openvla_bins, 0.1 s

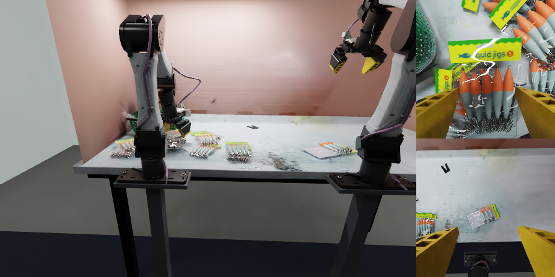R 520 -249 735, 4 68 73, 100 0 -5, 94. L -141 -23 871, 14 85 51, 83 18 -52, 89. Camera 329, 0 -94 -33

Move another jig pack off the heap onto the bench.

128 128 128 128 128 128 255 129 126 127 128 127 127 133
